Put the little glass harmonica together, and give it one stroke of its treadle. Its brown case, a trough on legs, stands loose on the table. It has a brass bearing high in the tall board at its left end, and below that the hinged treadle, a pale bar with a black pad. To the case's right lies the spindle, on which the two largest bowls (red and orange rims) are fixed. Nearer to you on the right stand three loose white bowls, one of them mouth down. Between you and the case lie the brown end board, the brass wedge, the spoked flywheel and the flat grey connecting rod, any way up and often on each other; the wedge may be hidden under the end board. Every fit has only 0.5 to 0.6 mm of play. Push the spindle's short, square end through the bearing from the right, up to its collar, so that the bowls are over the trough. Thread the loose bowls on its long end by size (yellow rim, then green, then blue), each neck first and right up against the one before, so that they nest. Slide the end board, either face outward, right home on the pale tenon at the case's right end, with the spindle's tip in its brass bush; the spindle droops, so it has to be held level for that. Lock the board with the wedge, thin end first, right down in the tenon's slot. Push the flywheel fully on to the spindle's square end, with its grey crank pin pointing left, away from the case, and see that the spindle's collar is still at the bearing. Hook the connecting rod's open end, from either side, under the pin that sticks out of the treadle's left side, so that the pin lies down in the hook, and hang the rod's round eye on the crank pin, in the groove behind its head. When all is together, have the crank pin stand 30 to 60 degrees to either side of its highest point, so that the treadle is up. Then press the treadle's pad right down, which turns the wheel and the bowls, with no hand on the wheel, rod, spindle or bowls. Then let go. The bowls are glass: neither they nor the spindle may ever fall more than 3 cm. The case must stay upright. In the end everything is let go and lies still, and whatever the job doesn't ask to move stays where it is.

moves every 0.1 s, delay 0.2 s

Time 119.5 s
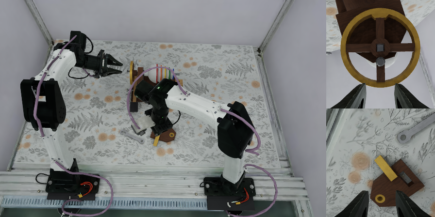C560 R493710343491599488437504578028 L459688405588545513501472596030

R510510510520457492506
R509509510520457492506
R510506515517470493500
R511502520514482495500
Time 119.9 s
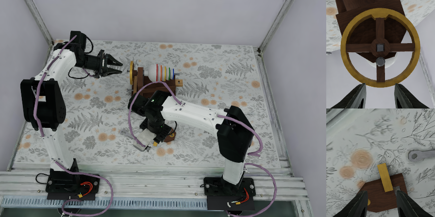C560 R492714338497600496410499543033 L459688405588545513501472596030

R511498525512493496500
R512498526510499497500
R513498524509501496500
R513498523509502497500
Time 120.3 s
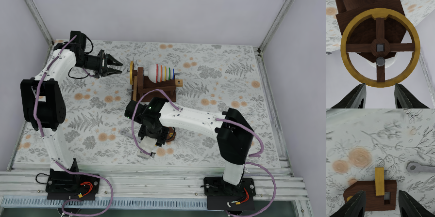C560 R491715337498600500404498527033 L459688405588545513501472596030

R512499519508502497500
R510499516506503497500
R507499512504502498500
R503500507502502498500
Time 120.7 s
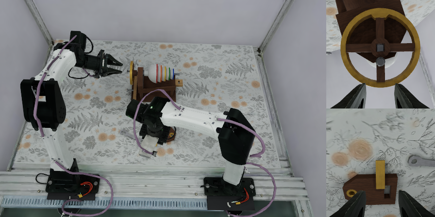C560 R493714341499600505404498526033 L459688405588545513501472596030

R501501502
R499501500
hold
R498501499
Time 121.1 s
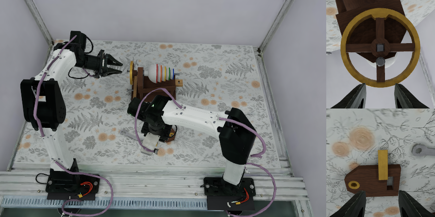C560 R494714343501600508404498527033 L459688405588545513501472596030

R498501498
R499501498
R498501499
R499501499
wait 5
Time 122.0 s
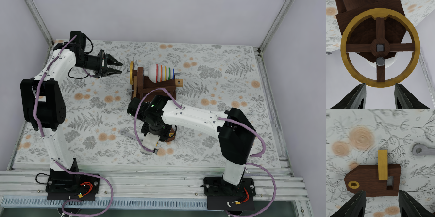C560 R494714343501600508404499527033 L459688405588545513501472596030

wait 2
R499512501501499500500
R498524502
R498535502502499499500
R500540502
R499535502
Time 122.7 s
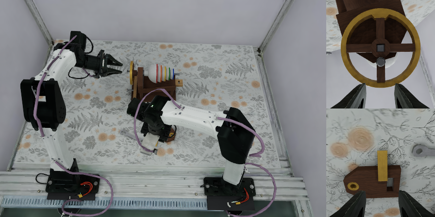C560 R494718343501600508404499528033 L459688405588545513501472596030

R498527504
R498522504503500501500
R500521503
R501518502
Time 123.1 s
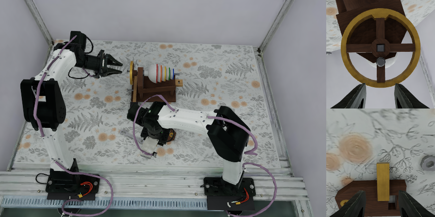C560 R493726343502600508404500528033 L459688405588545513501472596030

R502516502
R502515501
R504514501
R505516500
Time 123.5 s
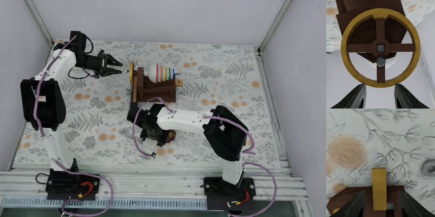C560 R493729344501600509404499528033 L459688405588545513501472596030

R505516501
R505514500
R504511500
R504509500
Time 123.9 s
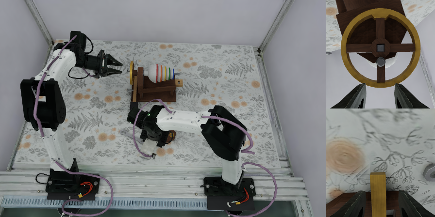C560 R493732344501600509404499528033 L459688405588545513501472596030

R505508500
R505507500
R506507499
R505506499
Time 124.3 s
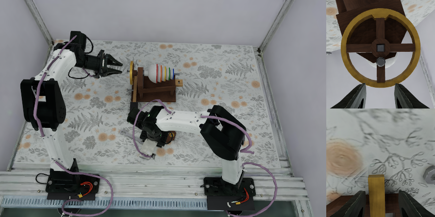C560 R493732344501600509404498528033 L459688405588545513501472596030

R503504500
hold
hold
hold
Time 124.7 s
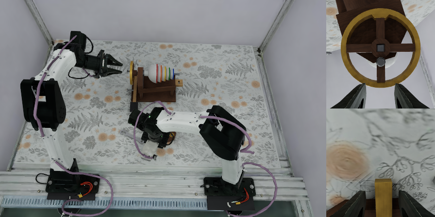C560 R494734344502600510404500528033 L459688405588545513501472596030

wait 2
R501499499497499500500
R500498498494499500500
R500498498494499500500
R499497499495499500500
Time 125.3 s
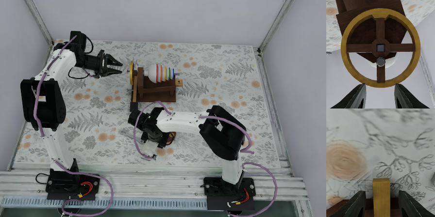C560 R494734344502600510404500528033 L459688405588545513501472596030

R496495499496500501473
R494493500497500502473
R494493500498500503483
R494493500498500503493
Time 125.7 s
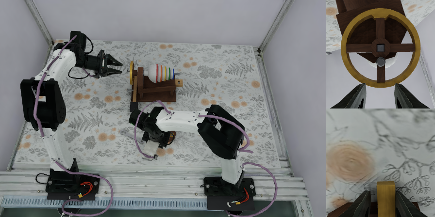C560 R495735344505600507404503527015 L459688405588545513501472596030

R495494500498500503493
R495494501499500502493
R497489501
R499484500
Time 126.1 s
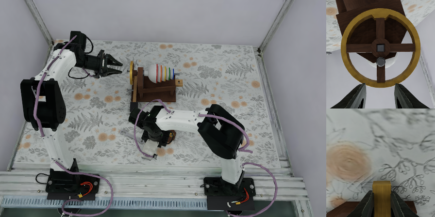C560 R494734344503600505404501527015 L459688405588545513501472596030

R505475504499502500490
R510467508497504501490
R528469526493513503490
R543472541489521505490
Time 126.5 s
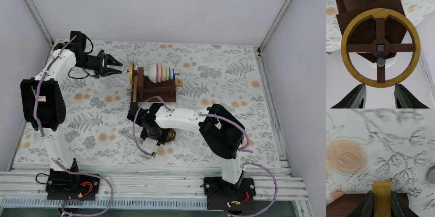C560 R494730345503600503404502529015 L459688405588545513501472596030

R556478549486527507490
R560481549485528508490
R548488546485528511490
R535494546485529514490
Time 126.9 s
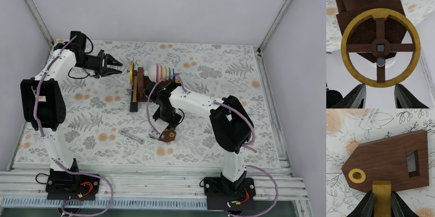C560 R510724362497600492416502555015 L459688405588545513501472596030

R529504549485530515490
R529512551484531516490
R520519533487523512490
R508522516491515509490
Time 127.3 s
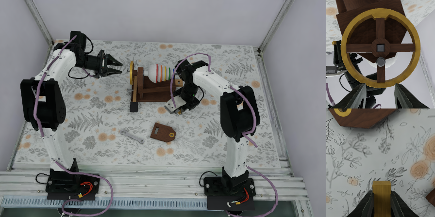C560 R524723380480597485438500578015 L459688405588545513501472596030

R496515499495506505490
R488509495497502504490
R490507494498501502490
R491507493497501501490
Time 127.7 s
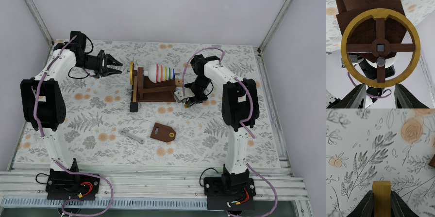C560 R530727386472594483448500586015 L459688405588545513501472596030

R492507493497501501490
R492507492497501501490
R494507493497501501490
R497506495
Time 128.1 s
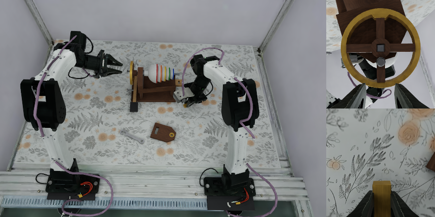C560 R528727386471594482448500586015 L459688405588545513501472596030

R499503498
hold
hold
hold
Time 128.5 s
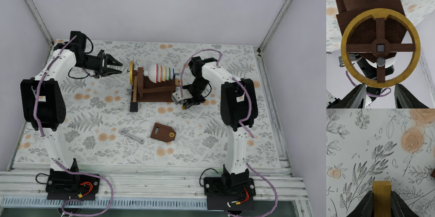C560 R527729385470593481449502586015 L459688405588545513501472596030

hold
R500505500501500498490
R500511499502500497490
R500515500503500496490
R500516501503500496490
R501512505504500496490
R503511506504500496490
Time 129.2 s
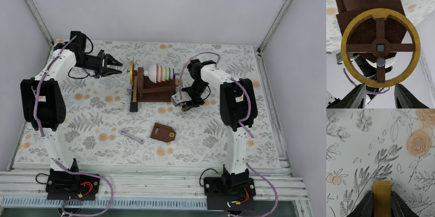C560 R526732383471593480449502586015 L459688405588545513501472596030

R504508505503500496490
R504506504502500496490
R504504503502499496520
R504503503501499496520
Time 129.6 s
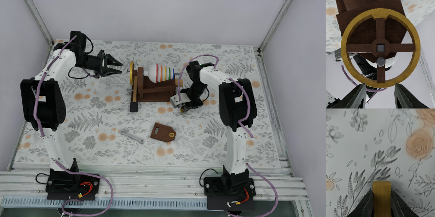C560 R526734384471594482450501586015 L459688405588545513501472596030

R504503503501499496517
R505503503501499496500
R504502503501499497500
R503500503
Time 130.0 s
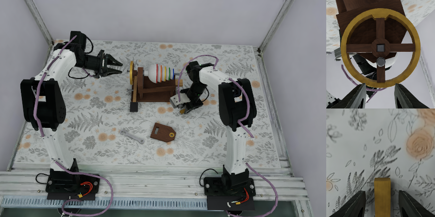C560 R526735384472594482450502586034 L459688405588545513501472596030

R501487503
R500476502
R497467498501502501500
R495462493501505501500
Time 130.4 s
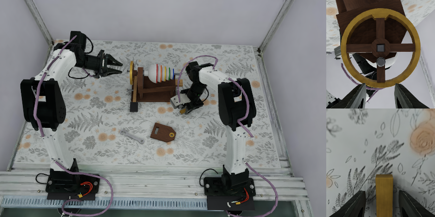C560 R527734384474595482449502586034 L459688405588545513501472596030

R488463478501515503515
R480462469502524506515
R473466457501532508524
R467471455502538511515
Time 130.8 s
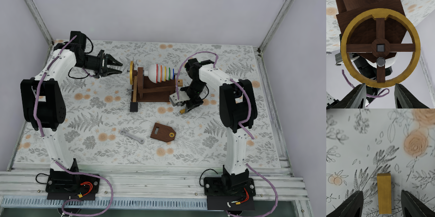C560 R525728380474595484457503590048 L459688405588545513501472596030

R462476458502542513524
R460478460502545514515
R459477464502547515524
R459477466502548515515
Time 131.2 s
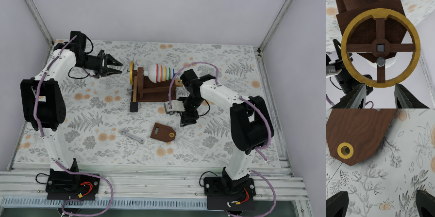C560 R518722362468594494487502599076 L459688405588545513501472596030

R472483482502537512510
R483488498502527509500
R493492512502517507500
R498496513502511505500
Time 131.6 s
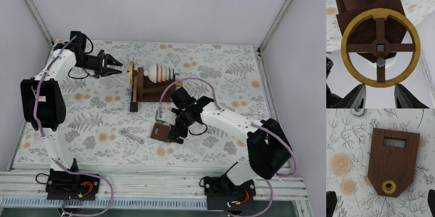C560 R508718349460591507518501598091 L459688405588545513501472596030

R499497509502506504500
R500498508503505503500
R500497507503503503500
R499496505503502502500
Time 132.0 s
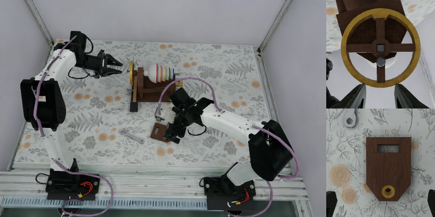C560 R507718351459591510526501596091 L459688405588545513501472596030

R499495504502500502500
R499496502
hold
hold
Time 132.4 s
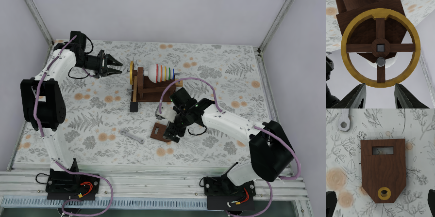C560 R507717353458590513529499596091 L459688405588545513501472596030

hold
hold
hold
hold
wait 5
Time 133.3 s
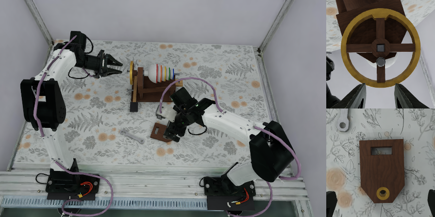C560 R507717353458590513528499596091 L459688405588545513501472596030

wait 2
R493510501
R487521504
R481531507
R480537508
R483533504
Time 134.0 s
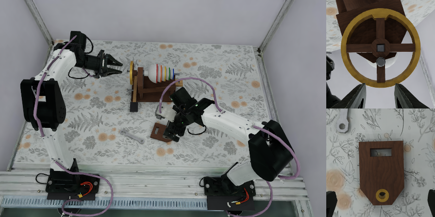C560 R506719354457589513528499596091 L459688405588545513501472596030

R486527504500501500500
R488522504
R489522503
R492521501
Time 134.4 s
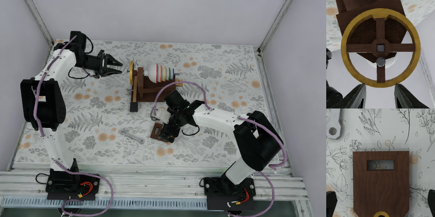C560 R501727356457590512526499597091 L459688405588545513501472596030

R494519501
R495518500
R496518499
R497519498
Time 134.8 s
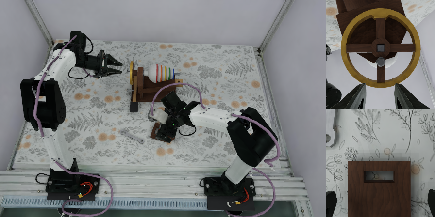C560 R499729357456589512526499597091 L459688405588545513501472596030

R497520499
R498518499499502498500
R499516498499502498500
R500513497
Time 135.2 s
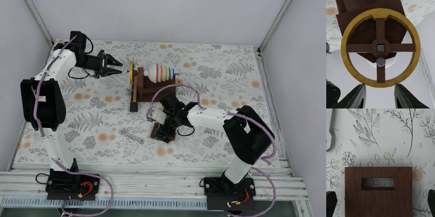C560 R498732357456589512526499597091 L459688405588545513501472596030

R501511497
R501512496499502498500
R502512496498502498500
R502511497498502498500
